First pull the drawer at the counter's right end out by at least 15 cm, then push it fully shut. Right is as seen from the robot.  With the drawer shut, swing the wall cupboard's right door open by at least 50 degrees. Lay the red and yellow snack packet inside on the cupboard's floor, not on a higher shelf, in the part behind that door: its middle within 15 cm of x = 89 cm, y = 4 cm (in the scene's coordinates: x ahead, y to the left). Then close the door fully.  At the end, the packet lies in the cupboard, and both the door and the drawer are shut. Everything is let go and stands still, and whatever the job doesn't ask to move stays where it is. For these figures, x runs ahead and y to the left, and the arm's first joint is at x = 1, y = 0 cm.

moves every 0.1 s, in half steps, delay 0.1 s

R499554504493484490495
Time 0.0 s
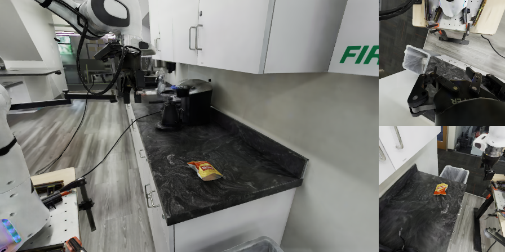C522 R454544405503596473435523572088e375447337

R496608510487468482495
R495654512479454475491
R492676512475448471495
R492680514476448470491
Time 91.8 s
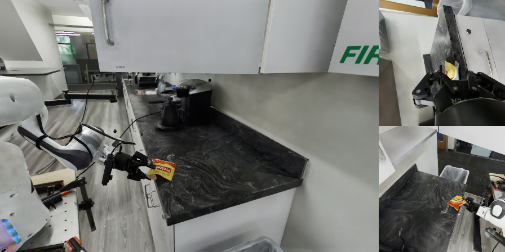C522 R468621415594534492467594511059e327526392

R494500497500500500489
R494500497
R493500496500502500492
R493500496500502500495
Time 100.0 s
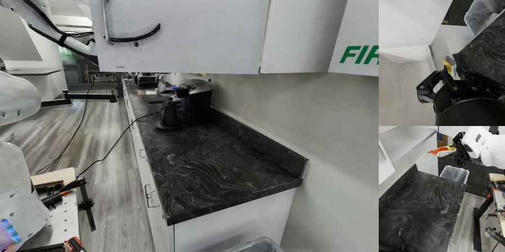C522 R497505434588539473465592519035e353461373

R483372580503498508490
R506398576502496510490
R525416575503496511490
R555444573503496511490
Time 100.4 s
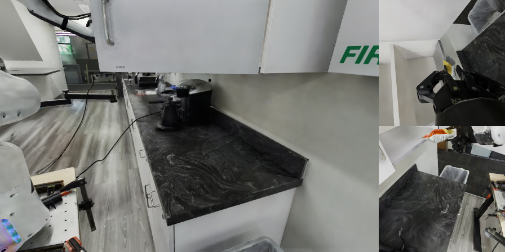C522 R497487442588539474465592518035e359459372

R574466574505494510490
R596490573503494508490
R610504572502492507490
R622510575502488504490
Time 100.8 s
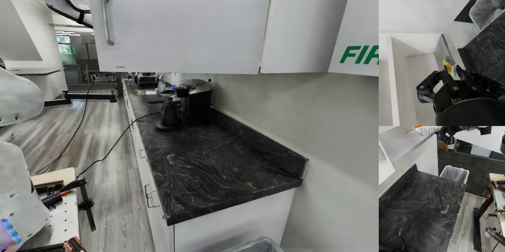C522 R511486448587542474462590519035e371457378

R626510576503486503490
R627508577504486501490
R626510579503486500490
R616516578501488501490
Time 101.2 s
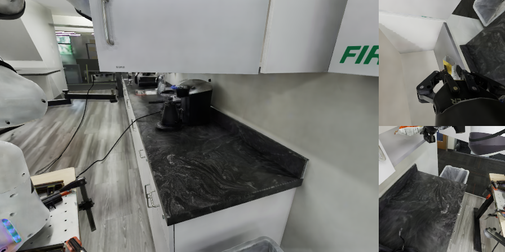C522 R532488453588543479460590518035e387459386

R608524578501488501490
R581532572500490500490
R559542569499492499490
R535548562499494499490
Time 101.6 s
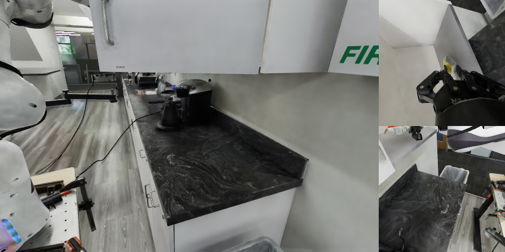C522 R546491456587545482458589517035e398463391

R523552560
R518552555
R518552552
R516540548
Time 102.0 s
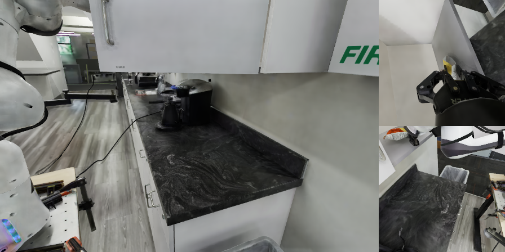C522 R549497459588544481458589515035e400467395

R512528543
R509518544504496498490
R504514542506496497490
R503512544507496498490
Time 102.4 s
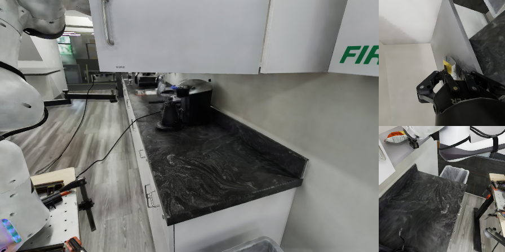C522 R550499459588544481458590514035e401469397

R504514542506498500490
R504512534
R505510524
R503504511
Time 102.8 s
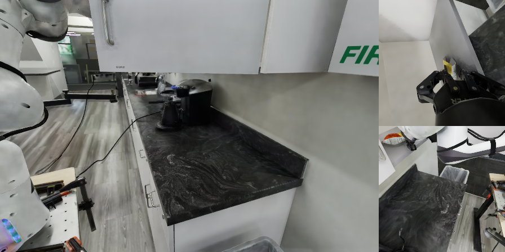C522 R550501464588544483458589516035e402470398

hold
hold
R496500496
R497500494
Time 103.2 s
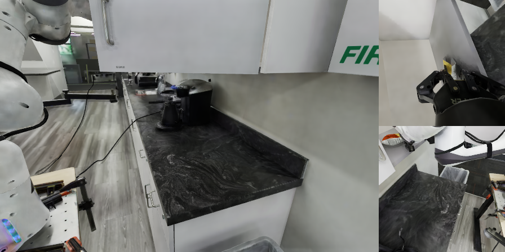C522 R551501465588544483459590516035e402472399

R497500494
R496500496
R496500496
R496500496
R496500496
R496500496
R496498496500500500514
R497496497
R497494497500500500509
R497492497
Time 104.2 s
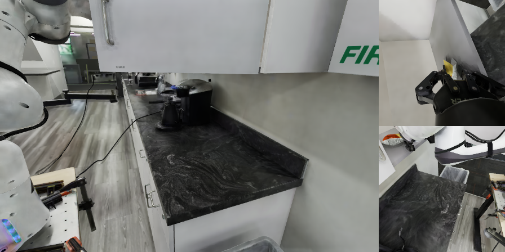C522 R551500465588544483459590517048e402471399

R496496499499500501505
R497496500497498500509
R475488504497498500506
R454482509
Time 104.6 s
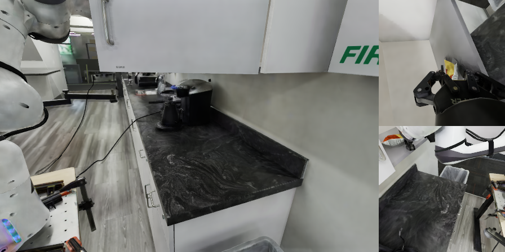C522 R550500464588544483458589518053e401470398

R430474508499500499500
R414468502499500499500
R393456483506502500500
R377448465513506501500
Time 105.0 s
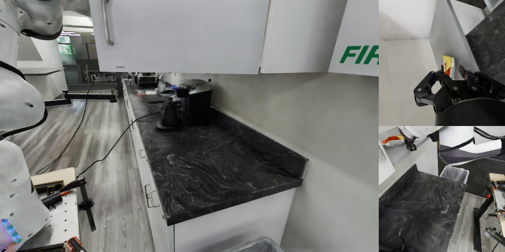C522 R539495468588545484458589518052e395467395

R361440447520508502505
R350440438524508506505
R350452435530508509509
R392482449524506509505
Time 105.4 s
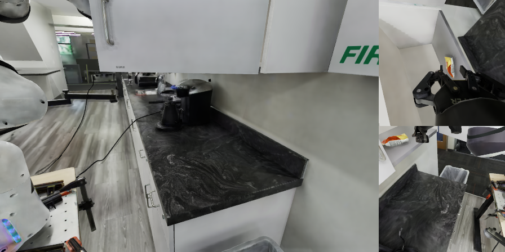C522 R518481462587547485459586530058e383458383

R393488450527506509500
R386484446536510509506
R362468437546516507506
R342458432555520508513
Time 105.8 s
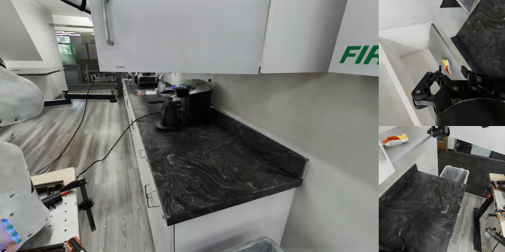C522 R501478456583556492453576546068e372453368

R334448426561524505508
R333444413561528502512
R335444404562530500505
R340446396561530499508
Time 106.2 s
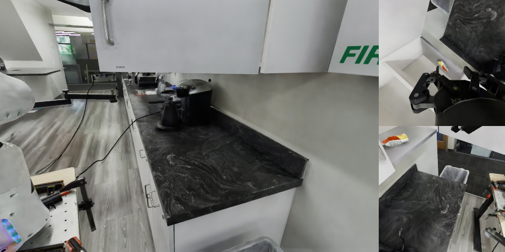C522 R476471450578563501455555570083e354456355

R346448390561530499500
R351450384558530499505
R354452381555530499500
R357454378552530499500
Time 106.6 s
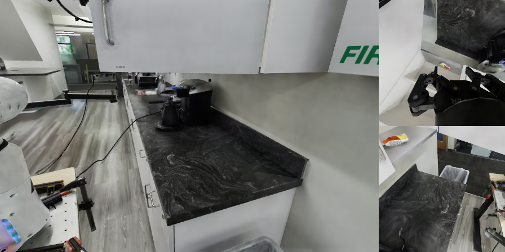C522 R453463438577563508464533587087e336466342

R360454378552530499500
R362454378552530499500
R364454379551528501500
R409468407538520500500
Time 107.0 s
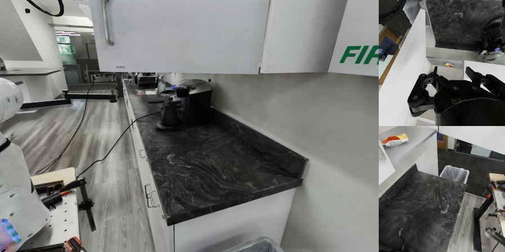C522 R430456424578562511477512597087e324480331

R452482437525512499500
R492494462517508499500
R513500474511506502500
R516498480510504504500
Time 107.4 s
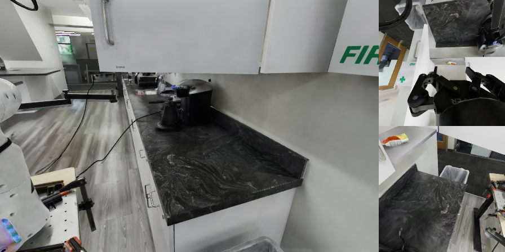C522 R422455418579560513480505598087e320487327

R515494481510504501500
R511490485508502500500
R505492491506500500500
R501494499
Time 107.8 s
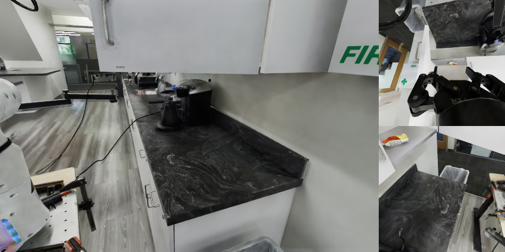C522 R424454415578561513482501598087e320487326

hold
hold
hold
hold
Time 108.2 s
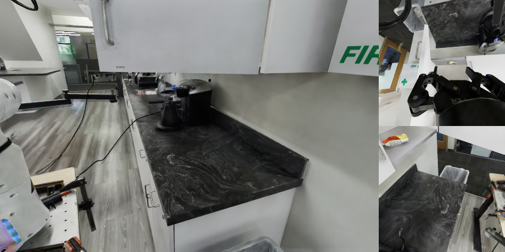C522 R424454415578561514482501598087e320488326

hold
hold
hold
R508488461500500497500
R517474420
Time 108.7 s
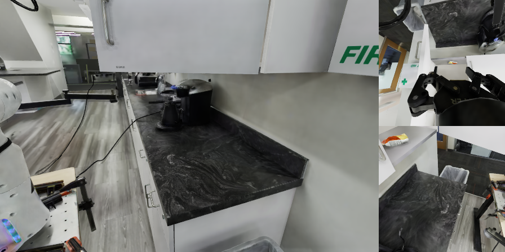C522 R424454415579560514482500598087e319489325

R527462383500500494500
R532456360497498494500
R543462374495498493500
R554470392494498495500
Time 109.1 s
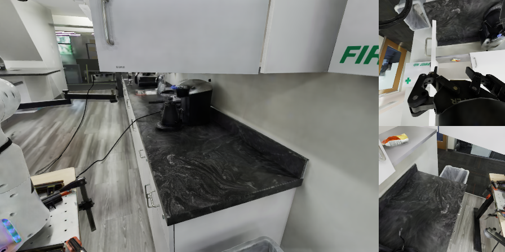C522 R429447399580558516482497598087e319491321

R577480432493500496500
R599484464490500496500
R593488502490502496500
R582490529490502499500
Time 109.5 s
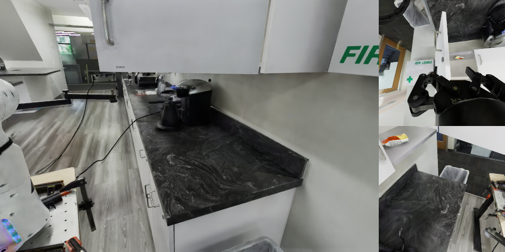C522 R438445392580557518481496598087e321489318

R558488564489502498500
R537488592490500496500
R524484624493498493500
R520482649495496493500
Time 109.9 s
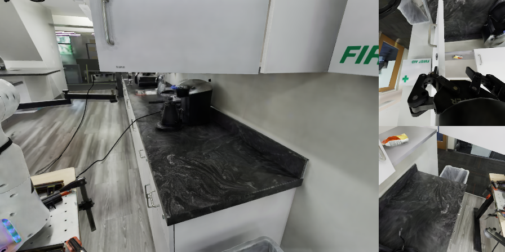C522 R444446403581556518479499598088e324482323

R528482667498492493500
R535482674500490497500
R546482674500490497500
R555482673501490499500
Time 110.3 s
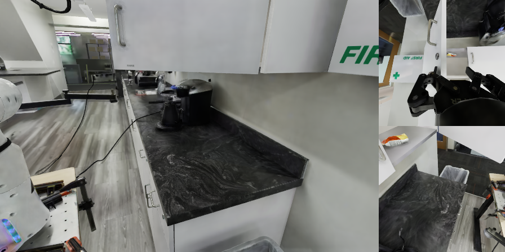C522 R447446426583552522474501597088e328475332

R567482672501488499500
R574482670501488499500
R586482667501488499500
R592480662501488499500
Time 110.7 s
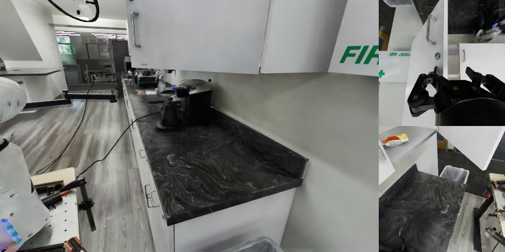C522 R455446449583549527468501595088e336466344

R602480658503488497500
R609480653503488497500
R617478644503488497500
R621476637504488496500
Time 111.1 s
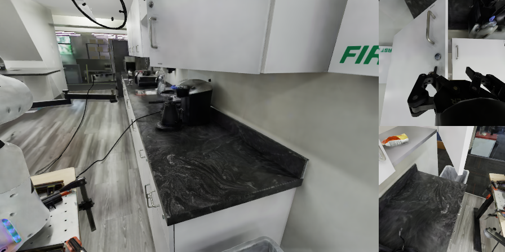C522 R468447470582547533462501593088e350458358

R621474623504488496500
R617472609504488496500
R610468594504490496500
R604464582506490497500
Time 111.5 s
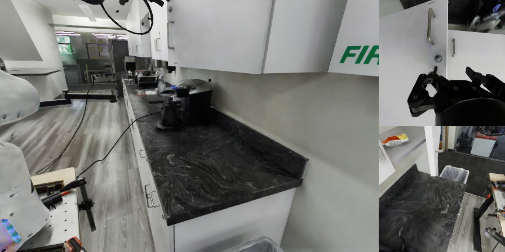C522 R484448487581545537457502590088e367454369

R595462569506490497500
R589458560506492497500
R578458548504494496500
R571458538501496493500
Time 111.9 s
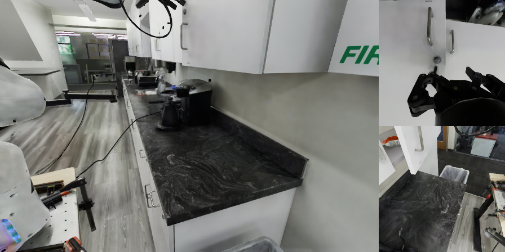C522 R498449497579545542454499589088e381454376

R561460529498496493500
R553466525498498493500
R544472517497498494500
R539478511497498494500
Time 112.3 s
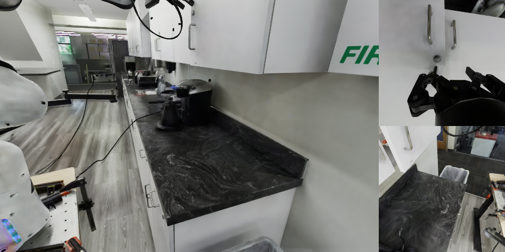C522 R505447500579544543453498588088e389456380

R534484507495500493500
R533488506497500492500
R534490504497500492500
R534492504497500492500
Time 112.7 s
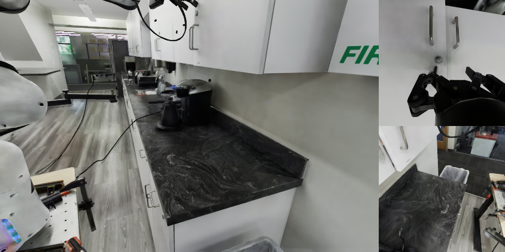C522 R509449501578544544453497588088e392457382

R527488503495500493500
R521484503495500493500
R514480505495500493500
R512476505497500492500
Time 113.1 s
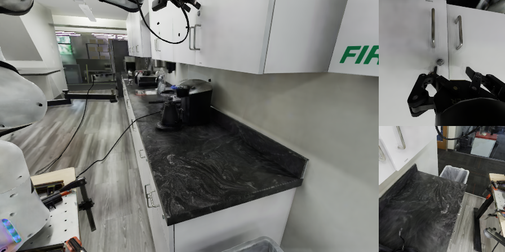C522 R511450500579544543453498588088e392457383

R510474504497500492500
R510476504497500492500
R509478503497500494500
R507486501
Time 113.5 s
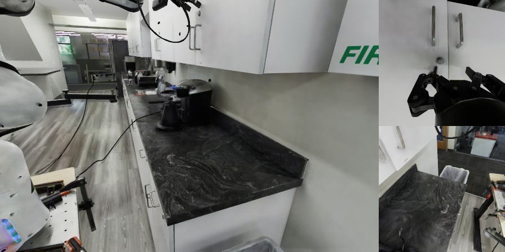C522 R512448501579543543452499588088e393458384

R504492501
hold
hold
R497502497
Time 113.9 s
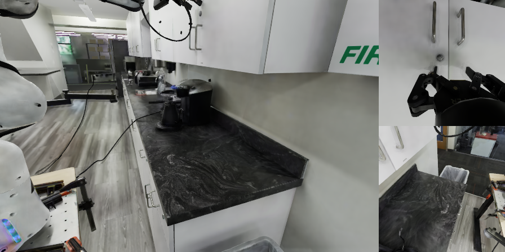C522 R513447502580541543452501588088e393458385

R497504497
R498504496
R497502497
hold
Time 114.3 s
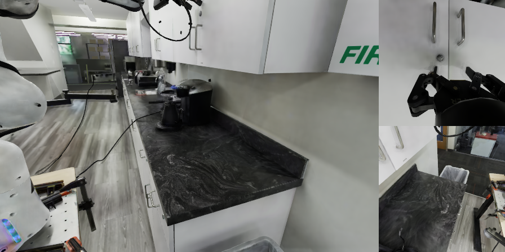C522 R513447501580542542453501588088e393458385

hold
hold
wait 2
R460502485
R423502472
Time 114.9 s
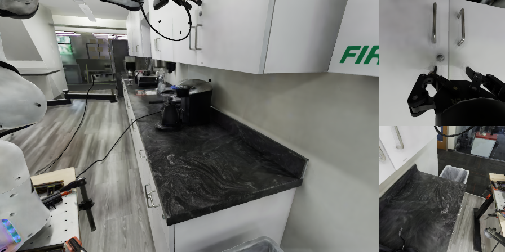C522 R512447501580542542453501588088e391457383

R389504457
R374516448
R414532458502498507500
R458544472502498507500
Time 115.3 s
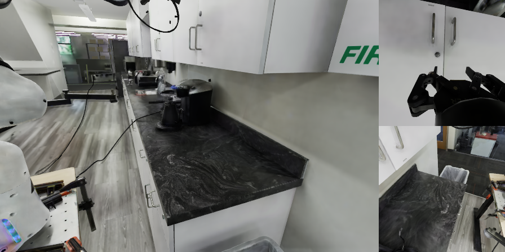C522 R494441496581540543452502588088e383454376

R495546482
R511540485
R511530491
R505522494
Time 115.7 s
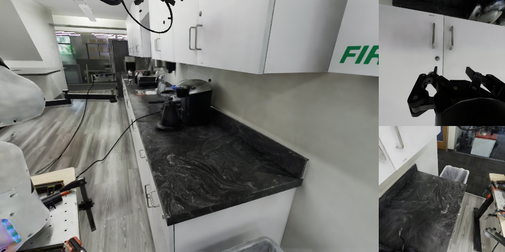C522 R494445494580543542453502588088e380452372

R501516499
R501510501
R500504503
hold
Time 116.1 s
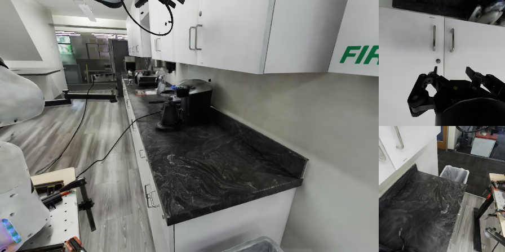C522 R494448494580542543452500588088e381452371

hold
hold
hold
hold
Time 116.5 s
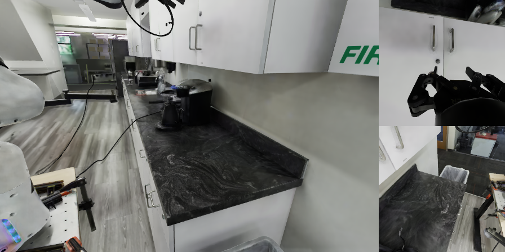C522 R494448494580542544452500588088e381451371

hold
hold
hold
hold
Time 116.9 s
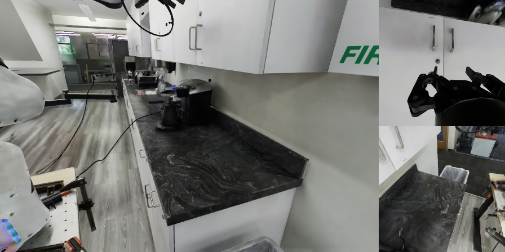C522 R494448494580542544452500588088e381451371

hold
hold
hold
hold
